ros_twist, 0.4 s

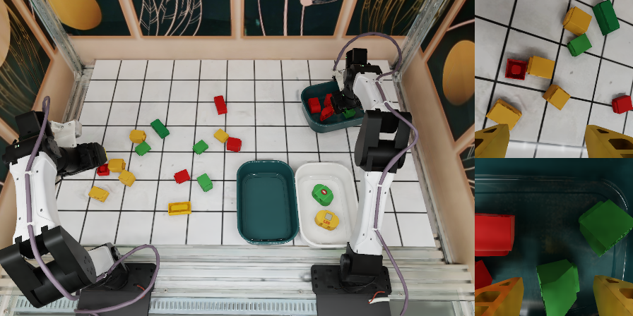R 544 -367 43, 32 -17 -93, 24 -94 26, 49. L 265 374 170, 46 -13 -88, 21 -94 25, 53. Camera -163 -23 964, 48 2 -88, 1 -100 -1

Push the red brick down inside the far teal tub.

right_twist: {linear: {x: -0.006, y: 0.003, z: 0.043}, angular: {x: 0.00, y: -0.01, z: 0.00}}
right_gripper: {position: 0.050}
left_twist: {linear: {x: 0.000, y: 0.000, z: 0.000}, angular: {x: 0.00, y: 0.00, z: 0.00}}
left_gripper: {position: 0.054}
